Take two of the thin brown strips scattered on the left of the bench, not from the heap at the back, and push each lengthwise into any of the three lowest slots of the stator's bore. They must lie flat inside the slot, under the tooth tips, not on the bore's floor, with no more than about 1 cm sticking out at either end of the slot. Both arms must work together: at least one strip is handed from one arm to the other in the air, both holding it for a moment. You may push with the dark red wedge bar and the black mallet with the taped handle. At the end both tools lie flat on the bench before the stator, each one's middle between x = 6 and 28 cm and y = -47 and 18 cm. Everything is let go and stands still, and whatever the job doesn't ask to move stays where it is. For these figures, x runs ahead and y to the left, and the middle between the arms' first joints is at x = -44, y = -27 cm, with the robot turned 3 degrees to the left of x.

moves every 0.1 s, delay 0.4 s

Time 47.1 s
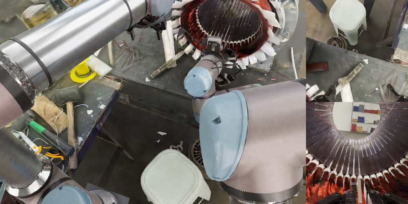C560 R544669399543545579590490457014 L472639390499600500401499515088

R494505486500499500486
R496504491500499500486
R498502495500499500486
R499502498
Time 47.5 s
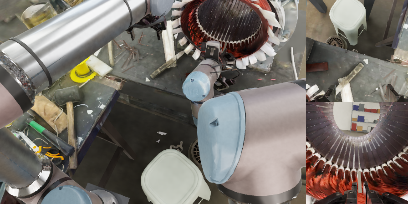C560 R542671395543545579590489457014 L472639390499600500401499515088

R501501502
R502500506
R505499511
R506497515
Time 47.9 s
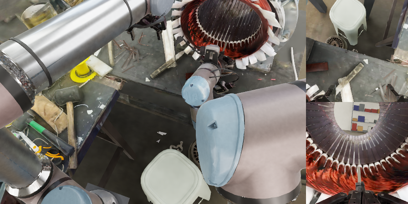C560 R541672392542545579590490458000 L472639390499600500401499515088

R508498517
R508499519
R509499519
R509499519
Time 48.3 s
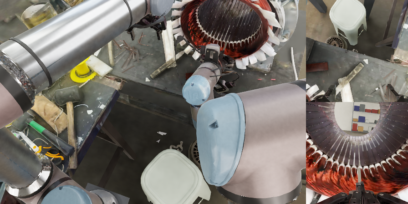C560 R542671394542545579590490458000 L472639390499600500401499515088

R508500518
R508501518
R507502516
R507502515
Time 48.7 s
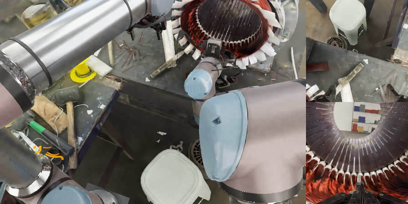C560 R544670399542545579590490458000 L472639390499600500401499515088

R506503514
R506503512
R505503511
R505503509
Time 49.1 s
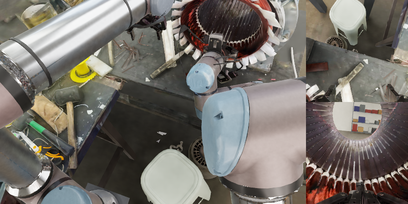C560 R545669403542545579590490458000 L472639390499600500401499515088

R504503508
R503503506
R502504505
R501504503
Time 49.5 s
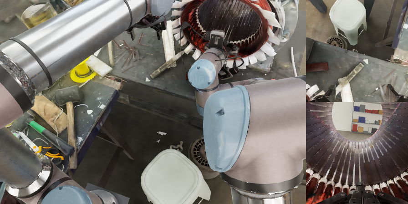C560 R547669405542545579590490458000 L472639390499600500401499515088

R501504502
R501504501
R501504500
R500504500
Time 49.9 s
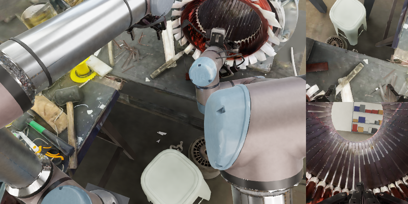C560 R547668407542545579590490458000 L472639390499600500401499515088

R500503499
R500503499
R500503499
R500503499
R500503499
R500503499
R500503499
R500503499
R500502499
R500502499
R499498499
R498493499
R495492492
R492491485
R490492480
R489495478
R492500483
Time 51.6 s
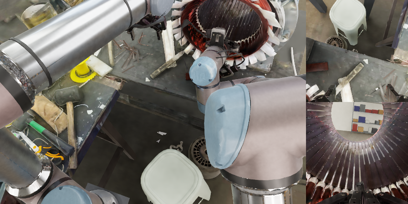C560 R548669407542545579590490458000 L472639390499600500401499515088

R495506489
R499507497
R502507503
R504506507
